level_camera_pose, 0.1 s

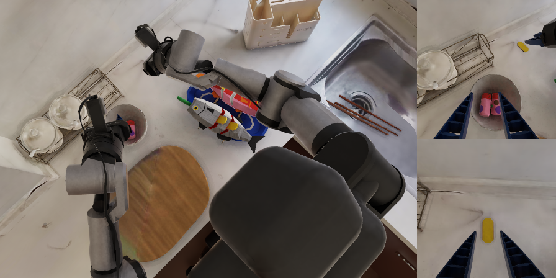R -176 1005 473, -43 82 37, 65 0 76, 38. L -279 917 248, -18 71 68, 97 0 26, 39. Camera 1240, 0 98 21, 100 0 0
R456751368457582537565500576038 L430729312482571568597500526039

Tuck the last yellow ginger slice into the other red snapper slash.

R456754368457582538566500575038 L430729312482571568597500526040
